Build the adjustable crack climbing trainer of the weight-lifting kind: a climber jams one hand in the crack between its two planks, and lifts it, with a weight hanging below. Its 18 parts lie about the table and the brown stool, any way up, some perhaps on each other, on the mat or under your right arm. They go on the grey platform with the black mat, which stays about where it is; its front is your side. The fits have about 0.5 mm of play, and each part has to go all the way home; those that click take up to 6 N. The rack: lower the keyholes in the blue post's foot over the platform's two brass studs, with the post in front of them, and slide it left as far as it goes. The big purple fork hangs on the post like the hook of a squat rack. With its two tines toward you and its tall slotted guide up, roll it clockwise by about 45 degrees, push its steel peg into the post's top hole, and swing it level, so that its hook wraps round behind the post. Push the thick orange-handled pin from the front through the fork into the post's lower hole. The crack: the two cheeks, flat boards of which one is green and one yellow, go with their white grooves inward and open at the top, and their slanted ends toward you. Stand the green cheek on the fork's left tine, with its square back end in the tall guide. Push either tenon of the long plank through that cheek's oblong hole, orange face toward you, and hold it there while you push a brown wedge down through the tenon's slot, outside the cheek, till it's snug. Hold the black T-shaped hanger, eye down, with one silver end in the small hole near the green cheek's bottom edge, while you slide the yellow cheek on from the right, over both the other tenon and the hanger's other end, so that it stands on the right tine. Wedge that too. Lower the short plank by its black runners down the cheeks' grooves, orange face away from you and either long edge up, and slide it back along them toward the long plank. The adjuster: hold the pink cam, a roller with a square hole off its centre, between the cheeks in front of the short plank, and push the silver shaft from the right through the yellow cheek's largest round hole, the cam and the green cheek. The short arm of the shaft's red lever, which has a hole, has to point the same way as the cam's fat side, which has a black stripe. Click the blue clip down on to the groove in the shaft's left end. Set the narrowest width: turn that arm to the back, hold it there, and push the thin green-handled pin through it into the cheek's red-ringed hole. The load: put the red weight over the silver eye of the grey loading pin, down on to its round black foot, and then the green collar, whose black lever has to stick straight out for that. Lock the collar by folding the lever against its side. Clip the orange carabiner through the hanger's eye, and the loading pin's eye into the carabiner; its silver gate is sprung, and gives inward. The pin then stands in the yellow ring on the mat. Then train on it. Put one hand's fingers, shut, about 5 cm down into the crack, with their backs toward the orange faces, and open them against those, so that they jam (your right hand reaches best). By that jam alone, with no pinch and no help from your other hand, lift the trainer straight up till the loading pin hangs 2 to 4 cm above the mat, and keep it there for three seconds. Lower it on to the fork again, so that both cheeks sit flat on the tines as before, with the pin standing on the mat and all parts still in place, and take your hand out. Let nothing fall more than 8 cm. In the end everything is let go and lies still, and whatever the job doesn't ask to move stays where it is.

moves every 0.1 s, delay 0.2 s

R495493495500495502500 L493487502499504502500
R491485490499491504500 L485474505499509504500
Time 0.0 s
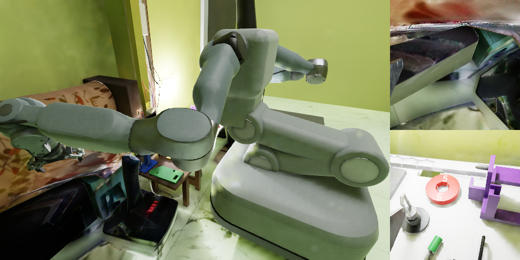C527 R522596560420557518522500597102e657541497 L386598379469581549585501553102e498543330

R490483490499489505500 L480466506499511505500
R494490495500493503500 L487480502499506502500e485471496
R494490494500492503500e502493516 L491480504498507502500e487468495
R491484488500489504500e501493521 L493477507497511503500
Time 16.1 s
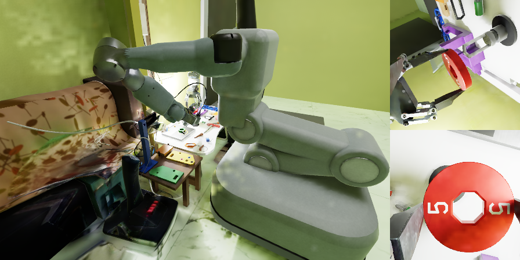C527 R497612545495597475402500521072e578498585 L500607515531542585453585476102e438513397

R505501496
R505500497500498501490
R504500497
R504500497500498500490
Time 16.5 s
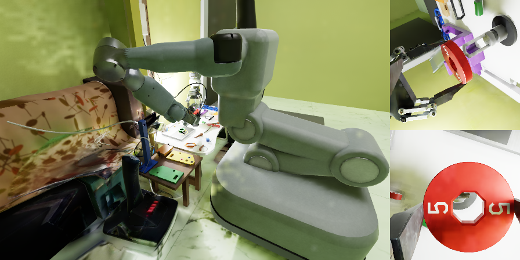C527 R499613543496597475402500517072e578498585 L500607515531542585453585476102e438513397

R504501497
R502500498
hold
hold
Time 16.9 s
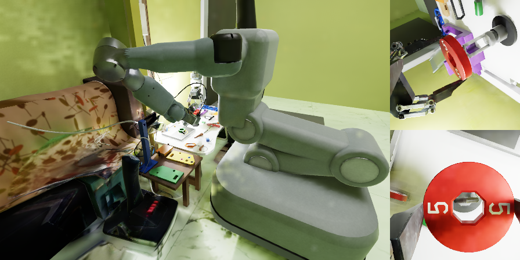C527 R501613541496597475401500515072e579498585 L500607515531542585453585476102e438513397

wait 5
R500504501
R500507500
R501509499
R501509499
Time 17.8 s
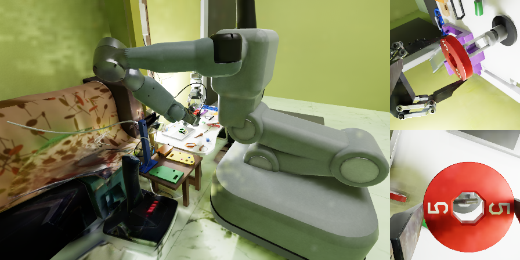C527 R500614541496597475401500515072e579498585 L500607515531542585453585476102e438513397

R501509499499501500490
R500509499
R500512499
R500515499
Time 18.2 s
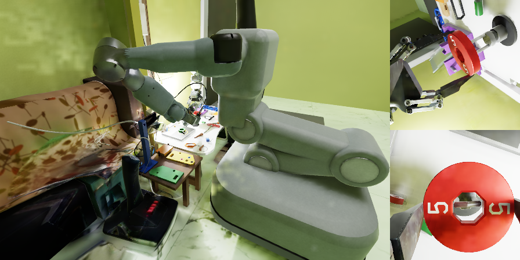C527 R501617541495597475401500516072e578499585 L500607515531542585453585476102e438513397

R501517500
R501518500
R501514500
R501509500
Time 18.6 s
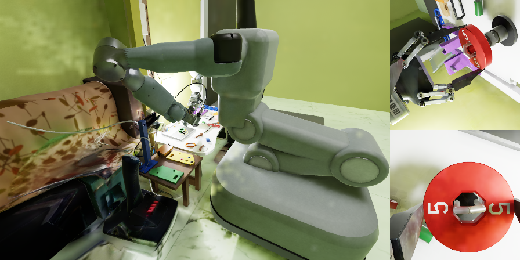C527 R500624541495597474401499516072e576501585 L500607515531542585453585476102e438513397

R500507500
R500507500
R501509499
R500510500
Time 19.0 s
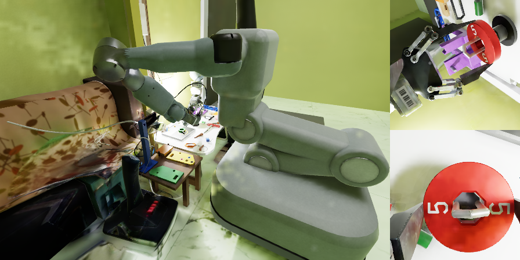C527 R501626541495597474401500517072e574503585 L500607515531542585453585476102e438513397

R501511500
R500510500
R501507499
R500506499
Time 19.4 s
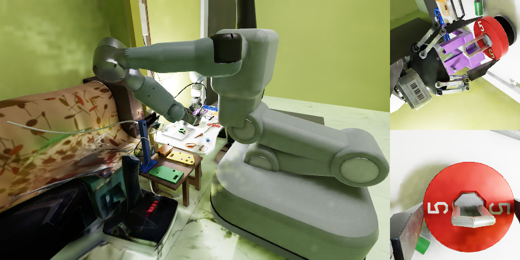C527 R501630541495597474401500517072e573504585 L500607515531542585453585476102e438513397

R500506500
R500507500
R500505500
R501504499
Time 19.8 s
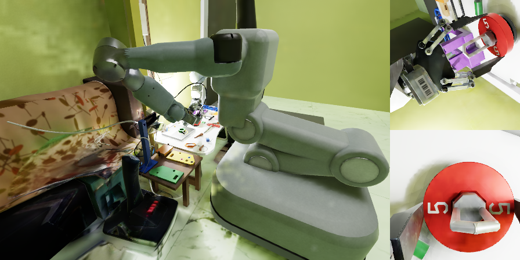C527 R501632541495597474401500517072e571505585 L500607515531542585453585476102e438513397

R500503499
R500504499
R500504500
R500503500
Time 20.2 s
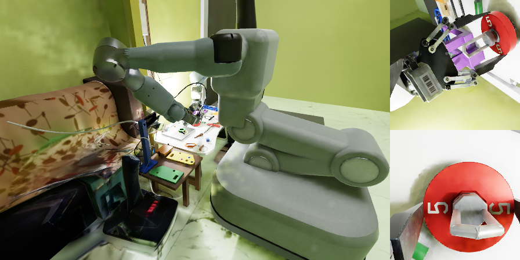C527 R501634541495597474401500517072e571505585 L500607515531542585453585476102e438513397

hold
hold
hold
R500501500500500500514 L500496486
R500501500500500500514 L500491472
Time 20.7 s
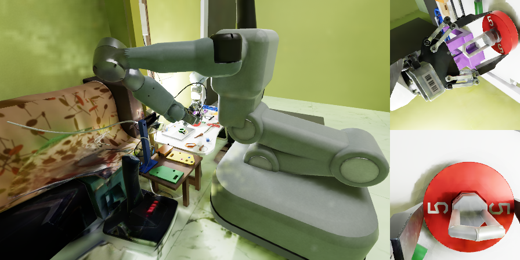C527 R501634541495597474401500516072e571505585 L500607515531542585453585476102e438513396

R501501500500500500512 L500489464
L502492475
R501495501 L502497489e501492495
R501489502 L501499498e499495503
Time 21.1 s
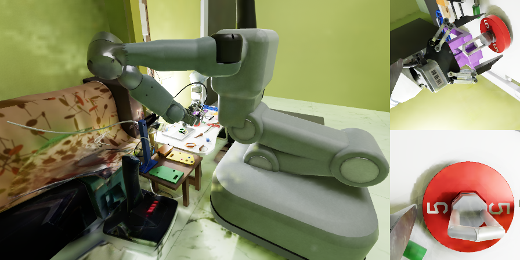C527 R501634541495597474401500516084e571505585 L500604506531542585453585476102e439509388

R501482504
R501479505
R493476495500494500500
R485474485500488500500
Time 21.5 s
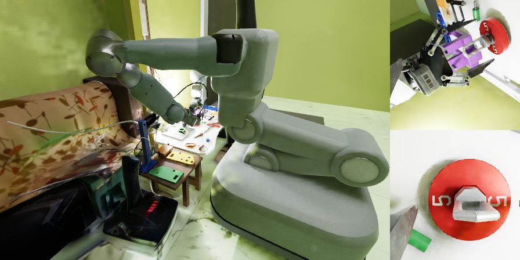C527 R501628543496597474401500516084e572503585 L500603504531542585453585476102e439508387

R481475481500487501500
R481480480500486501474
R480483477500484500474
R484488484500489500481
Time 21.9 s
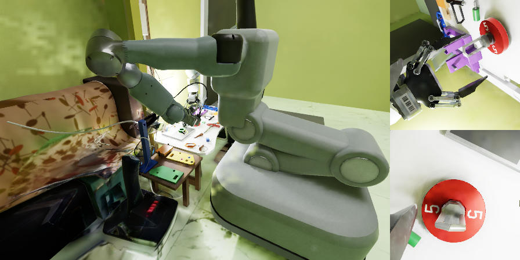C527 R496620537500597474400500502081e568500585 L500603504531542585453585476102e439507387

R483491484500488500495
R481493478500484500500
R476495474500482501500
R480499479500485500500
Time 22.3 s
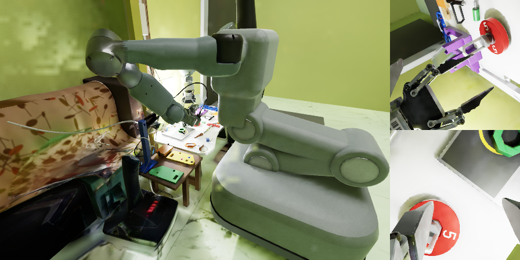C527 R490616529505596474402500482059e556497582 L500603504531542585453585476102e439507387

R485501485501489500500
R488503489501492500500
R491506490500493500500
R492506492500494500500
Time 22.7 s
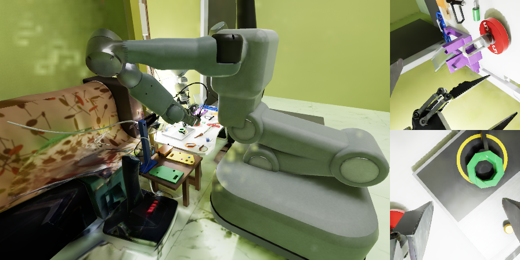C527 R482615521510597476407500463059e542497578 L500603504531542585453585476102e439507387

R494505493500496500500
R495503495500497500500 Le499496504
R496503495500497500500 Le499496504
R496503496500497500500
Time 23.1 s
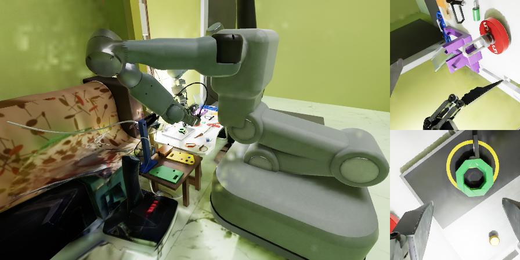C527 R480617518511597477410500456059e537498576 L500603504531542585453585476102e439507388

R496503495500497500500
R496503496500497500500
R497502496
R499501499
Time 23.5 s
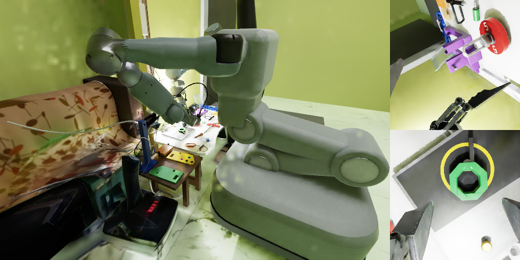C527 R478618516512597477412500453059e534499574 L500603504531542585453585476102e439507389

hold
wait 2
R502514496
R504529492
R506524493
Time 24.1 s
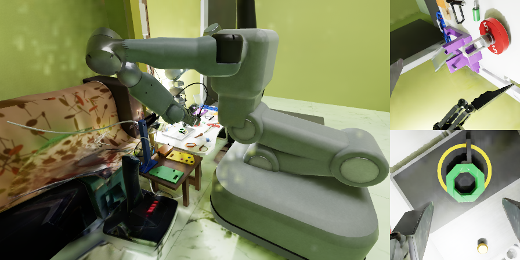C527 R477619515512597478413500452059e533500574 L500603504531542585453585476102e439507389

R505517496
R501516497
R503515496
R503511498
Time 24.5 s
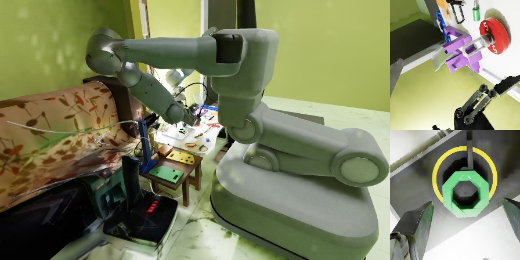C527 R479628513512597477413500451059e530504573 L500603504531542585453585476102e439507389

R501505499500500500460
R501502500500500499460
R500500500500500500460
R500500500500500500460
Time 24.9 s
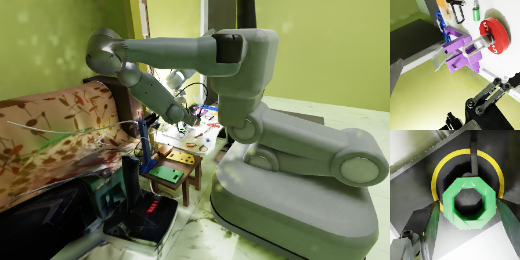C527 R479631512513597477413500451045e529506572 L500603504531542585453585476102e439507389

R500500499500500500460
R500500500500500500460
R500496500
R500492500
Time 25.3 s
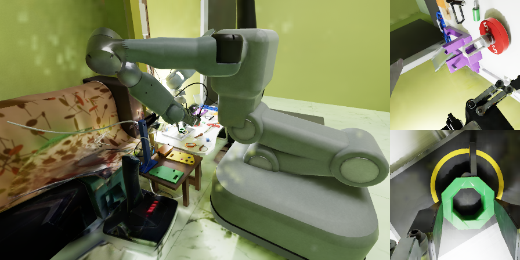C527 R479631512513597477413500451042e529506572 L500603504531542585453585476102e439507389

R500483500
R500475500
R507467511
R516462523500498500490
R520469528
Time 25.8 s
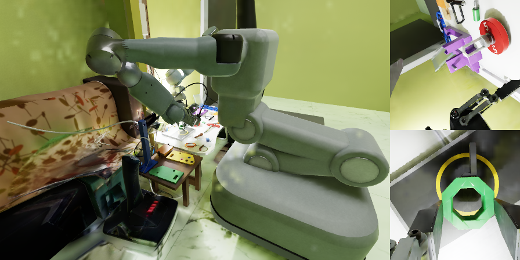C527 R480624513513597477413500451042e532502574 L500603504531542585453585476102e439507389

R519478525
R519484523500499500490
R519487525
R520490526500498500490
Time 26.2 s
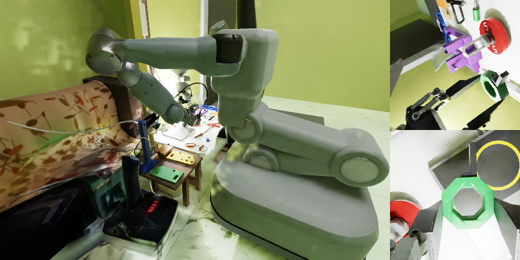C527 R487613523513597478414500450042e545495579 L500603504531542585453585476102e439507389

R519493525
R512495515
R510501512
R510504511
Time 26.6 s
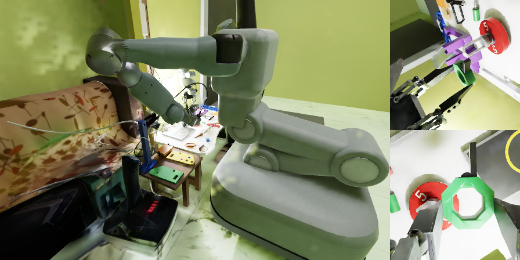C527 R494609533514597478415500448042e556493582 L500603504531542585453585476102e439507389

R510505512500499500490
R508504509
R506503507
R505502506
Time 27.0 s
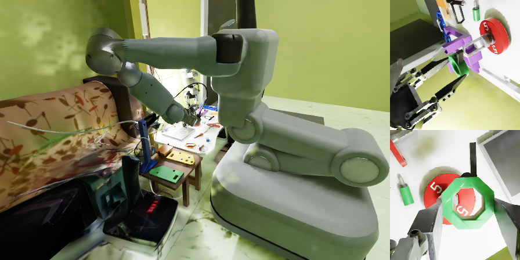C527 R497610538514597478415500447042e560493583 L500603504531542585453585476102e439507389

R504502505
R504502505
R504502505
R504502505
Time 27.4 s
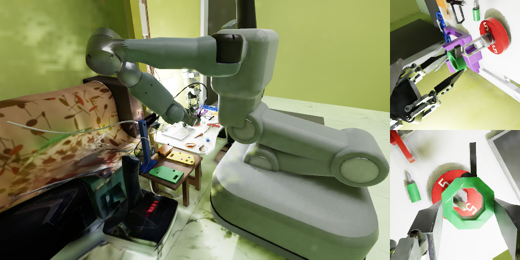C527 R499611540514597478415500447042e562494583 L500603504531542585453585476102e439507389

R503502504
R502501502
hold
hold
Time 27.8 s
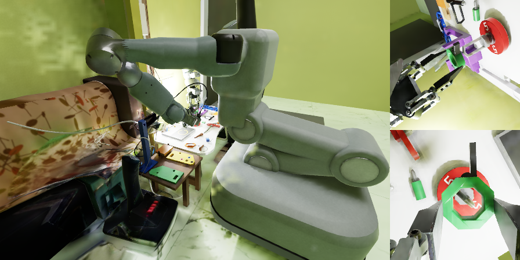C527 R500612542514597478415500447042e564494583 L500603504531542585453585476102e439507389

hold
R500504500
R500507500
R501509500
R501509500
R500509499
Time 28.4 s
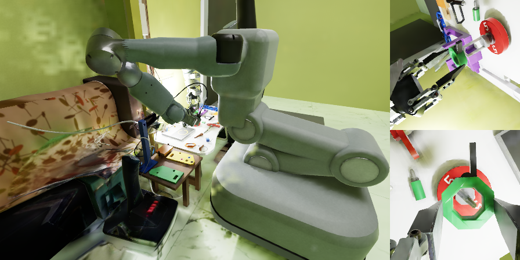C527 R501613542513597478415500447042e564495584 L500603504531542585453585476102e439507389

R500508499
R500512500
R500516501
R501518500
